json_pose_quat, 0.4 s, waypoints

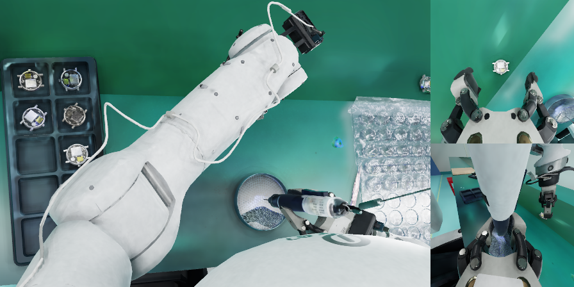R 187 -163 121, 53 85 -6, 85 -53 6, 29. L 432 -158 47, 25 -35 -90, -81 -58 0, 100. Camera 144 205 865, 18 -30 -94, -6 -95 30
{"right": {"position": [0.187, -0.163, 0.121], "rotation": [0.314, -0.628, -0.371, -0.608], "gripper": 0.029}, "left": {"position": [0.432, -0.158, 0.047], "rotation": [0.103, 0.867, -0.445, 0.198], "gripper": 0.100}}

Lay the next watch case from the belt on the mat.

{"right": {"position": [0.187, -0.163, 0.120], "rotation": [0.313, -0.628, -0.372, -0.607], "gripper": 0.000}, "left": {"position": [0.437, -0.164, 0.046], "rotation": [0.099, 0.871, -0.440, 0.194], "gripper": 0.101}}
